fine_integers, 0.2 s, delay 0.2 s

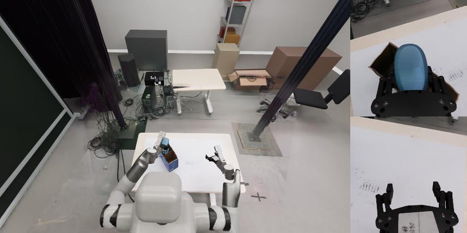R 463 -326 192, 79 23 -58, 29 -96 1, 70. L 508 48 266, 75 -26 -61, -32 -95 1, 51. Camera -107 -44 1249, 68 1 -73, 3 -100 1
46292,-32589,19195,-26551,-3944,-13803,6980,50845,4776,26564,26560,-4258,13024,5075

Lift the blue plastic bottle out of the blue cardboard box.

46242,-32403,19327,-26405,-4004,-13891,6980,51268,5001,32142,26041,-5207,13043,1033
